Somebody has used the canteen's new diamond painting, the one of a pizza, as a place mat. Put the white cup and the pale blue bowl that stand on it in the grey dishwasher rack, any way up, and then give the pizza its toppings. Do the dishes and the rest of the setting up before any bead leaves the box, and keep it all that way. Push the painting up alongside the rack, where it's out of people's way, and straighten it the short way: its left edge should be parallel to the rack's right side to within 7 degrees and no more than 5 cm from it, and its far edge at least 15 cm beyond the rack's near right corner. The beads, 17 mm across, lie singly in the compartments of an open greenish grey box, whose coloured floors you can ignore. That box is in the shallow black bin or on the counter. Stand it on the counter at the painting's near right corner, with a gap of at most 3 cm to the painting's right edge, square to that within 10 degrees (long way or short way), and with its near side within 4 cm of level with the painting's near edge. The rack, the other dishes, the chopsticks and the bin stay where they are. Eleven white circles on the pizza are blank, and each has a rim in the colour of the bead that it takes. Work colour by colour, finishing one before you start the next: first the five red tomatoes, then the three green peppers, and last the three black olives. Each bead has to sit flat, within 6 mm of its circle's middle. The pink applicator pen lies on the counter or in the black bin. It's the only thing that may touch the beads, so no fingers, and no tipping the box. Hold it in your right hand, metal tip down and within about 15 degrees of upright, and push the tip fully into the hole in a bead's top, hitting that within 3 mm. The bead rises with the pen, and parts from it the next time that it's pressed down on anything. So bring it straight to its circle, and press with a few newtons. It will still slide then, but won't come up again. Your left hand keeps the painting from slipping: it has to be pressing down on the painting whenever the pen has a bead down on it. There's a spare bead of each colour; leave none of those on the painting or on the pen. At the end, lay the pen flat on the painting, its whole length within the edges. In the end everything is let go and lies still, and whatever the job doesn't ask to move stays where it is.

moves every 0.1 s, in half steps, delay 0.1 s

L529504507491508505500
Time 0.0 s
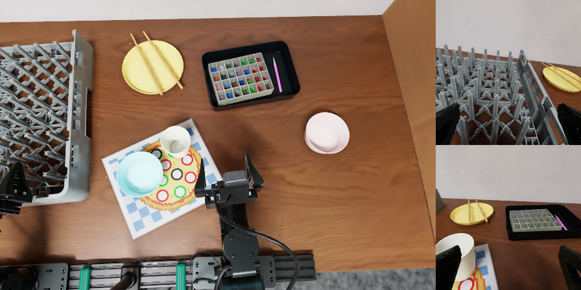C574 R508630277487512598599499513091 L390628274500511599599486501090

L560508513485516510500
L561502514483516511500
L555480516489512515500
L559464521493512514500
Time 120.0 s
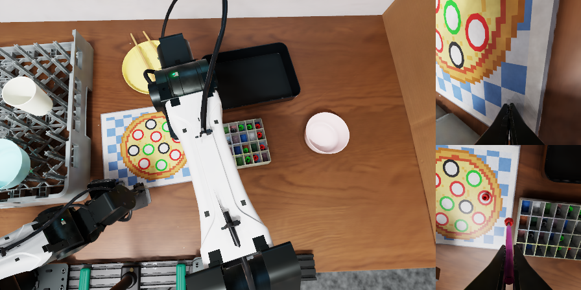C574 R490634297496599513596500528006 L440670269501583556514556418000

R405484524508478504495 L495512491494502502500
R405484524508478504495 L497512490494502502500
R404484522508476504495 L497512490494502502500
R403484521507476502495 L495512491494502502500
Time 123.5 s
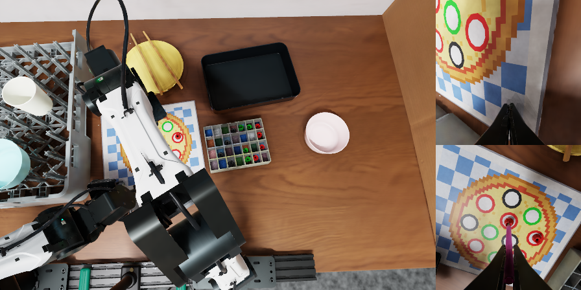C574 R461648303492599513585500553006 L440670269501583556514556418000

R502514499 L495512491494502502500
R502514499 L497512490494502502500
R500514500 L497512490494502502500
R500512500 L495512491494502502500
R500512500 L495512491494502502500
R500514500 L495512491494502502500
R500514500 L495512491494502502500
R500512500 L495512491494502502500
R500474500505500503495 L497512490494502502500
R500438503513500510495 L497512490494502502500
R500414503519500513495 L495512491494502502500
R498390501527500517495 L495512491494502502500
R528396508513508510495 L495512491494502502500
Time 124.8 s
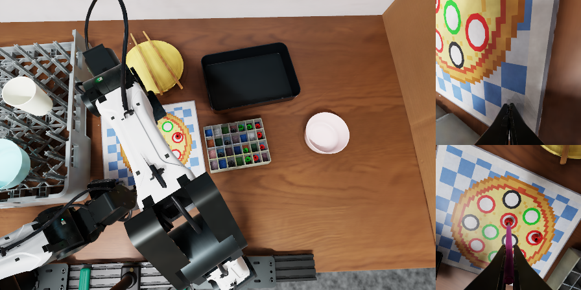C574 R461642303489598518585500553006 L440670269501583556514556418000

R557416515497516500495 L497512490494502502500
R555438525493518498495 L495512491494502502500
R563454538501522502495 L495512491494502502500
R573474528503524503495 L495512491494502502500
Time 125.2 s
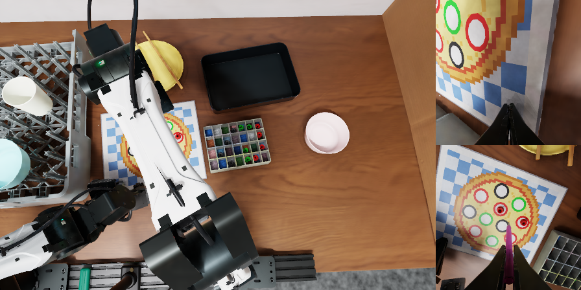C574 R468633303492599515588500548006 L440670269501583556514556418000

R583478522503528503495 L497512490494502502500
R592480514503530503495 L497512490494502502500
R595478504504530502495 L495512491494502502500
R596472503507530502495 L495512491494502502500
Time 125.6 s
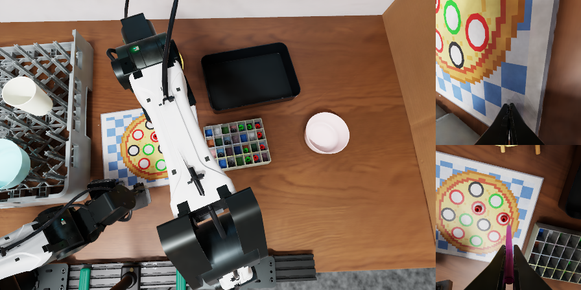C574 R482635306495599512594500534006 L440670269501583556514556418000

R595466504510530502495 L495512491494502502500
R596468506510532502495 L495512491494502502500
R598472505510532502495 L497512490494502502500
R598474505510532502495 L497512490494502502500
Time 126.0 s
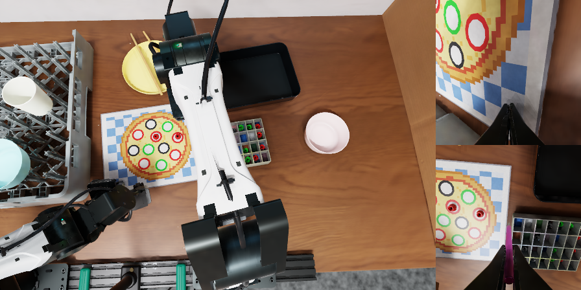C574 R495634307497599513598500522006 L440670269501583556514556418000

R599472503510532502495 L495512491494502502500
R596472503508530501495 L495512491494502502500
R596472503508530501495 L495512491494502502500
R595474502508530501495 L495512491494502502500
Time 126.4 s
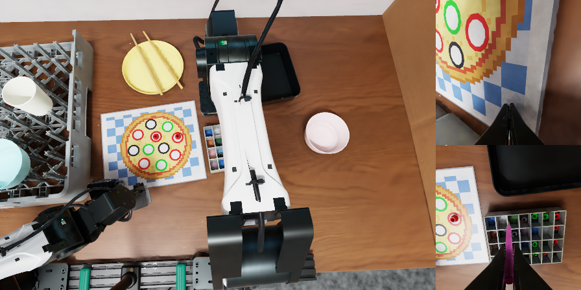C574 R510635308499599514600500506006 L440670269501583556514556418000

R596474503508530501495 L495512491494502502500
R595474504508530501495 L497512490494502502500
R594474507508528501495 L497512490494502502500
R589474510510526499495 L495512491494502502500
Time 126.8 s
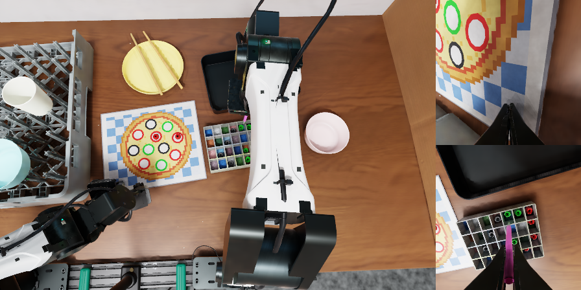C574 R527635307502599514599500488006 L440670269501583556514556418000

R566474513510520499495 L495512491494502502500
R536484515507510499495 L495512491494502502500
R513492515507504499495 L495512491494502502500
R510506515507502499495 L495512491494502502500
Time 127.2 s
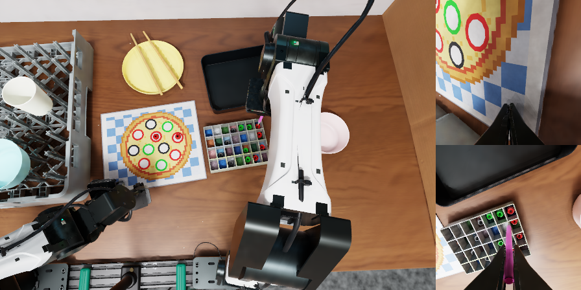C574 R533635307503599514598500482006 L440670269501583556514556418000

R509514511507502499495 L497512490494502502500
R507524499 L497512490494502502500
R505516493 L495512491494502502500
R507510496 L495512491494502502500
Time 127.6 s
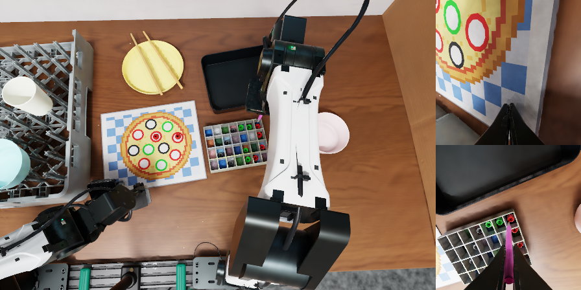C574 R534638309503599517598500482006 L440670269501583556514556418000

R507508499 L495512491494502502500
R507512499 L495512491494502502500
R507512499 L495512491494502502500
R507514499 L497512490494502502500
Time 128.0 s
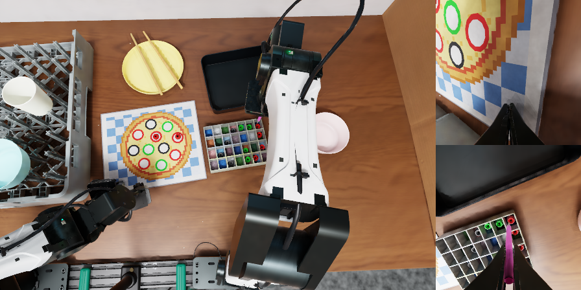C574 R534641309503598517598500482006 L440670269501583556514556418000

R507512499 L497512490494502502500
R507510499 L495512491494502502500
R506504498 L495512491494502502500
R507500499 L495512491494502502500
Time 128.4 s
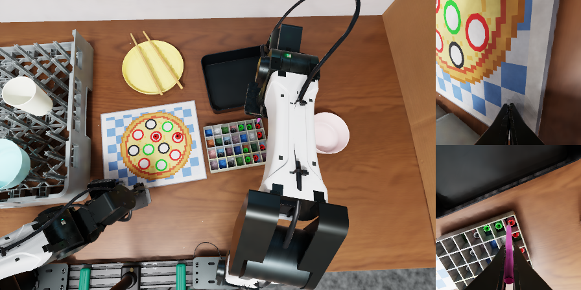C574 R534643310503598517598500482006 L440670269501583556514556418000

R507498499 L495512491494502502500
R507498499 L497512490494502502500
R507498499 L495512491494502502500
R507498499 L495512491494502502500
R507498499 L495512491494502502500
R504498499 L497512490494502502500
L497512490494502502500
L495512491494502502500
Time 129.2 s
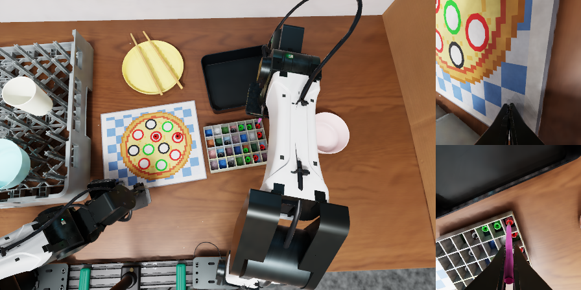C574 R535643309503598517598500481006 L440670269501583556514556418000

L495512491494502502500
R502506499498502501495 L495512491494502502500
R502512499496502501495 L497512490494502502500
R502518499 L497512490494502502500
R502516499 L495512491494502502500
R502516499496500501495 L495512491494502502500
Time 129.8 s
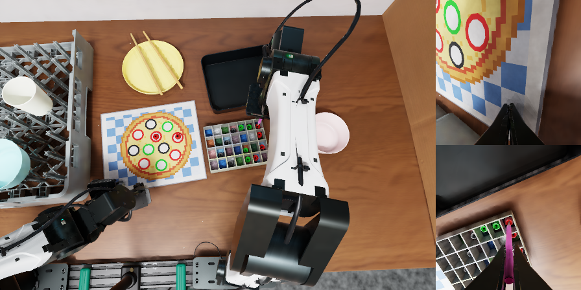C574 R535644309503599516598500481006 L440670269501583556514556418000

R500518497494500502495 L495512491494502502500
R500522497493500501495 L495512491494502502500
R499514498 L495512491494502502500
R499512498 L497512490494502502500
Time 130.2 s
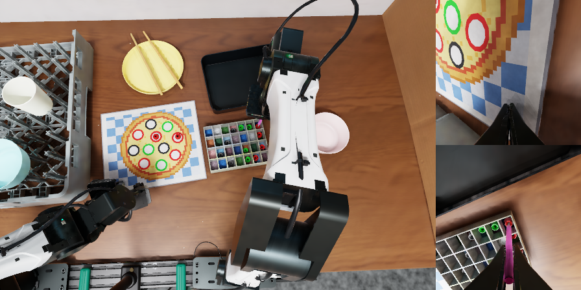C574 R535646309503599514598500481006 L440670269501583556514556418000

R499510498 L497512490494502502500
R499510498 L495512491494502502500
R497510500 L495512491494502502500
R499510498 L495512491494502502500
R497510500 L497512490494502502500
R499510498 L497512490494502502500
R497484500504500499495 L495512491494502502500
R496458498512500498495 L495512491494502502500
R496448495513500497495 L495512491494502502500
R496440493514500498495 L495512491494502502500
R495430488516500497495 L495512491494502502500
R495428488517500496495 L497512490494502502500
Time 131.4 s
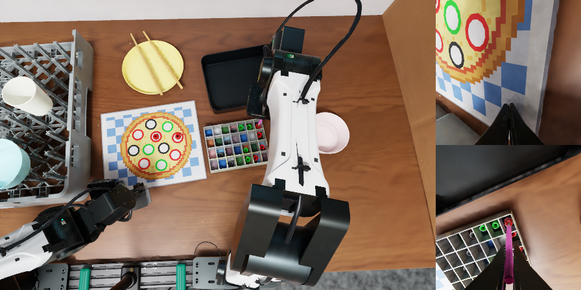C574 R535643309503599516598500481006 L440670269501583556514556418000

R495420491522500495495 L497512490494502502500
R494414492525500495495 L495512491494502502500
R466424500509492498495 L495512491494502502500
R438440507491482502495 L495512491494502502500
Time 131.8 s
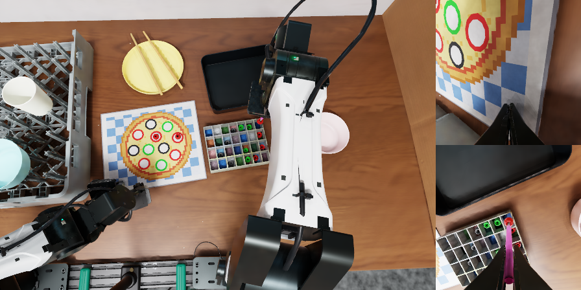C574 R534635306504598520598500481006 L440670269501583556514556418000

R419452521494476502495 L497512490494502502500
R410470526503474500495 L497512490494502502500
R410480510504476499495 L495512491494502502500
R409480506506476501495 L495512491494502502500
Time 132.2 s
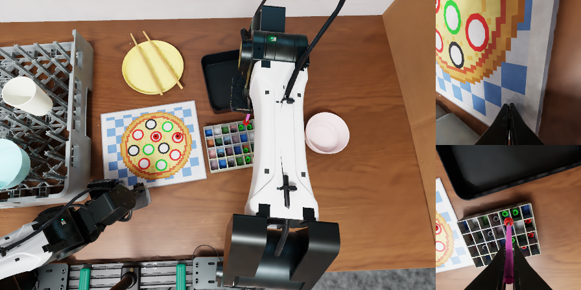C574 R521632308501599515600500495006 L440670269501583556514556418000

R408482501506476501495 L495512491494502502500
R407484497506476501495 L495512491494502502500
R435484497506484501495 L495512491494502502500
R435486497506486501495 L497512490494502502500
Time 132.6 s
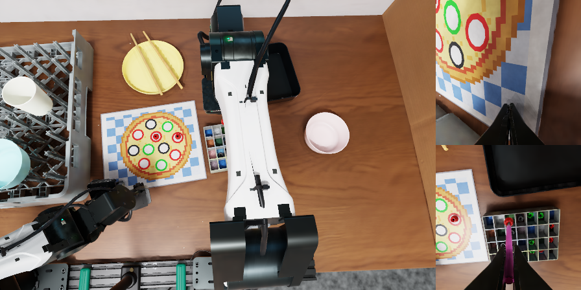C574 R509632308499599515600500508006 L440670269501583556514556418000

R428488495506484501495 L497512490494502502500
R408490493506478501495 L495512491494502502500
R435490497506486501495 L495512491494502502500
R436492498504488502495 L495512491494502502500
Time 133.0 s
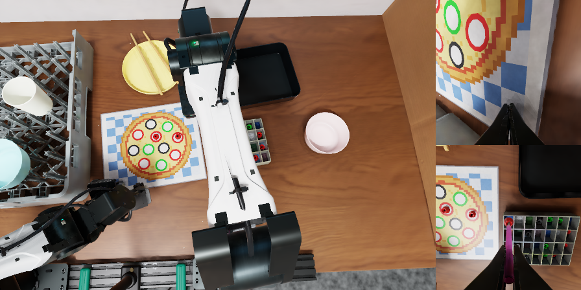C574 R496632306497599515598500521006 L440670269501583556514556418000

R429494499504486502495 L497512490494502502500
R408492499504480502495 L497512490494502502500
R430486504508486504495 L495512491494502502500
R431480508511488504495 L495512491494502502500
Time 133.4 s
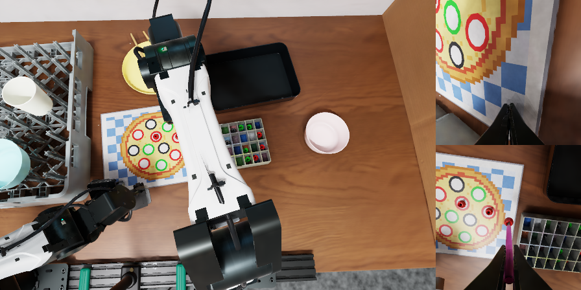C574 R487635305496599512595500530006 L440670269501583556514556418000

R424476509511486504495 L495512491494502502500
R404480504508480504495 L495512491494502502500
R429480505508486504495 L497512490494502502500
R432480502508486504495 L497512490494502502500
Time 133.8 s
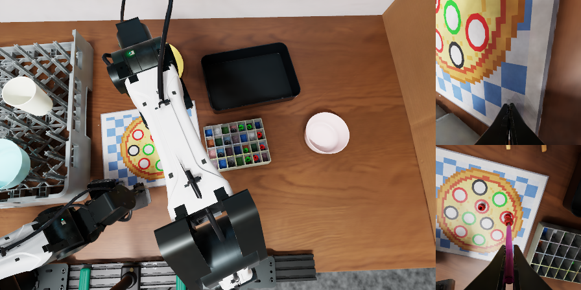C574 R476635304494599513592500540006 L440670269501583556514556418000

R424478503508484504495 L495512491494502502500
R403478502508478504495 L495512491494502502500
R428480500505484503495 L495512491494502502500
R432480499505484503495 L497512490494502502500
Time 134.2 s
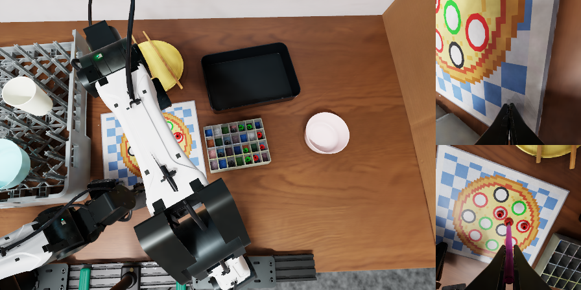C574 R464636304493599512587500549006 L440670269501583556514556418000

R425478500507482505495 L497512490494502502500
R411478499508478506495 L495512491494502502500
R425480495507482505495 L495512491494502502500
R452496498505488503495 L495512491494502502500
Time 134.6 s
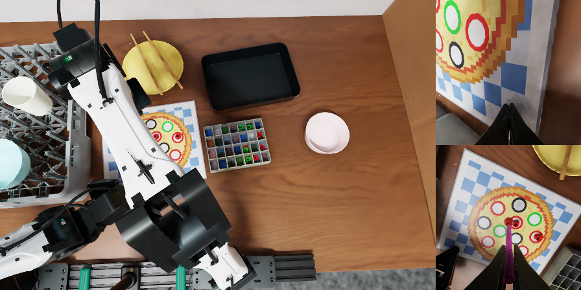C574 R454637304491599512583500556006 L440670269501583556514556418000

R469508503505492503495 L495512491494502502500
R473514505505494503495 L495512491494502502500
R477518498504494502495 L497512490494502502500
R484522490 L497512490494502502500
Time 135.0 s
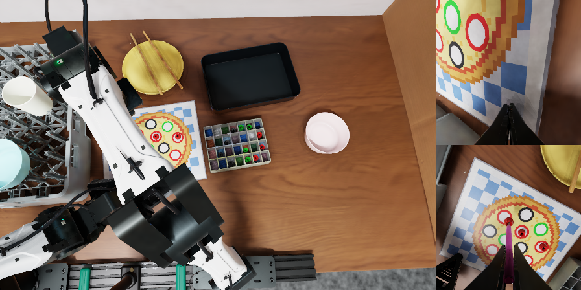C574 R450639306490598514581500559006 L440670269501583556514556418000

R488522489 L495512491494502502500
R490518491 L495512491494502502500
R490516491 L495512491494502502500
R490516491 L497512490494502502500
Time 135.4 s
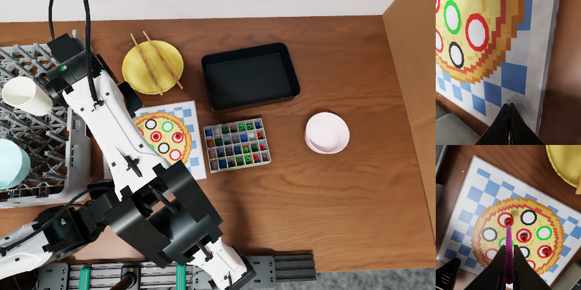C574 R449642305490598514581500559006 L440670269501583556514556418000

R490516491 L495512491494502502500
R491510489 L495512491494502502500
R490504491 L495512491494502502500
R490500491 L497512490494502502500
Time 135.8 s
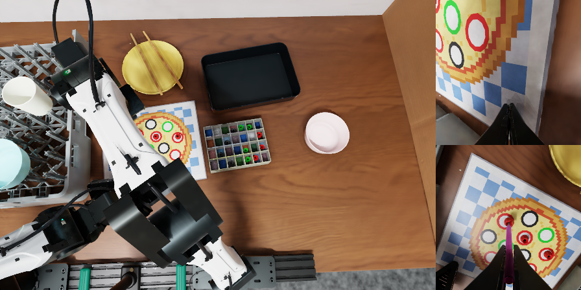C574 R449645305490599514581500559006 L440670269501583556514556418000

R490498491 L497512490494502502500
R490498491 L495512491494502502500
R490498491 L495512491494502502500
R491496492 L495512491494502502500
R495496497 L495512491494502502500
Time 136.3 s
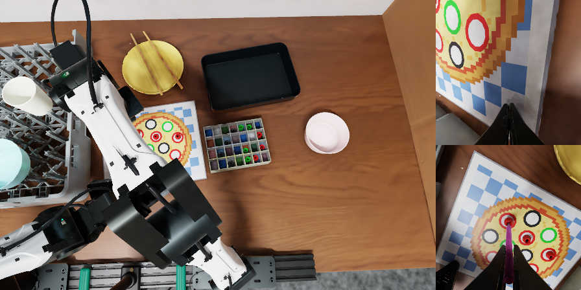C574 R448646304490599513580500560006 L440670269501583556514556418000

R498494501 L497512490494502502500
R501494502 L495512491494502502500
R501494502 L495512491494502502500
R501494502 L495512491494502502500
R501494502 L497512490494502502500
R501494502 L497512490494502502500
R501496502 L495512491494502502500
R501494502 L495512491494502502500
R501494502 L495512491494502502500
R501496502 L497512490494502502500
R500496500 L497512490494502502500
R500496500 L495512491494502502500
R501496502 L495512491494502502500
R500496500 L495512491494502502500
R500496500 L495512491494502502500
R500496500 L495512491494502502500
R501496502 L497512490494502502500
R500496500 L497512490494502502500
R500502500499500498495 L495512491494502502500
R502508499 L495512491494502502500
R502514499496502498495 L495512491494502502500
R502520499495500497495 L497512490494502502500
R502526499493500495495 L495512491494502502500
R502528499493500495495 L495512491494502502500
R502528499493500495495 L495512491494502502500
R502526499493500495495 L497512490494502502500
R502526499493500495495 L497512490494502502500
R502528499493500495495 L495512491494502502500
R502526499495500497495 L495512491494502502500
R502520499 L495512491494502502500
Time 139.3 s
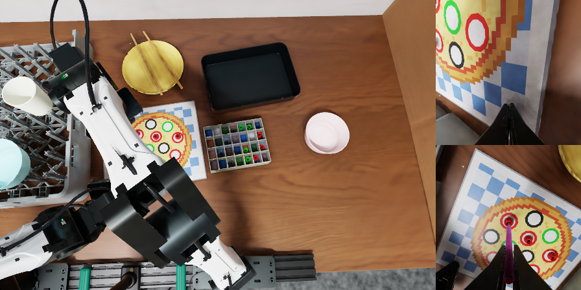C574 R448647304491599512580500561006 L440670269501583556514556418000

R502510499 L495512491494502502500
R502510499 L495512491494502502500
R502510499 L497512490494502502500
R500470500505500506495 L497512490494502502500
R498430501513500513495 L495512491494502502500
R498406501518500516495 L495512491494502502500
R499384498524500519495 L495512491494502502500
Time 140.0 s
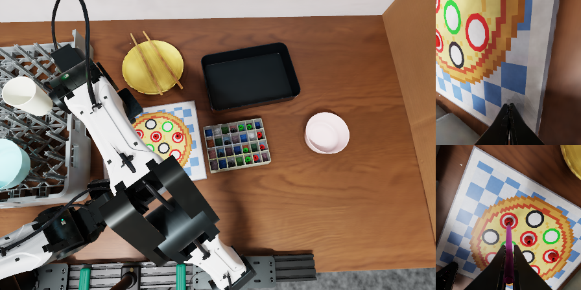C574 R448647304491599513580500561006 L440670269501583556514556418000

R528388500513508513495 L497512490494502502500
R558408501498514501495 L497512490494502502500
R560430510496516498495 L495512491494502502500
R563442520504522505495 L495512491494502502500
